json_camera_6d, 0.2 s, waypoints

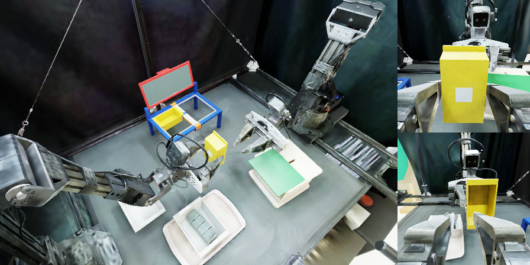R 121 41 614, -83 42 -36, -55 -63 55, 27. L 36 59 609, 80 -45 40, 60 60 -52, 54. Camera 681, 0 -65 -76
{"right": {"position": [0.121, 0.041, 0.614], "rotation": [-0.001, -0.658, -0.753, -0.552, -0.628, 0.549], "gripper": 0.027}, "left": {"position": [0.036, 0.059, 0.609], "rotation": [0.002, -0.658, -0.753, 0.602, 0.602, -0.524], "gripper": 0.054}}

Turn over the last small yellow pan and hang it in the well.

{"right": {"position": [0.121, 0.042, 0.619], "rotation": [-0.006, -0.651, -0.759, -0.548, -0.633, 0.547], "gripper": 0.026}, "left": {"position": [0.037, 0.057, 0.608], "rotation": [-0.007, -0.656, -0.755, 0.601, 0.601, -0.528], "gripper": 0.014}}
